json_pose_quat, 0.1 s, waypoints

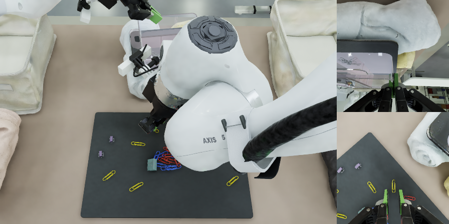R 422 21 51, 22 27 -94, 76 -65 -1, 21. L 670 28 136, 5 -63 -77, 99 12 -4, 3. Camera 1 0 701, 57 -1 -82, 0 -100 1
{"right": {"position": [0.422, 0.021, 0.051], "rotation": [0.076, -0.894, -0.414, -0.157], "gripper": 0.021}, "left": {"position": [0.670, 0.028, 0.136], "rotation": [0.239, 0.618, 0.710, -0.238], "gripper": 0.003}}

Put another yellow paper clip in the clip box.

{"right": {"position": [0.430, 0.029, 0.025], "rotation": [0.075, -0.894, -0.413, -0.158]}, "left": {"position": [0.669, 0.028, 0.137], "rotation": [0.239, 0.618, 0.710, -0.239], "gripper": 0.000}}
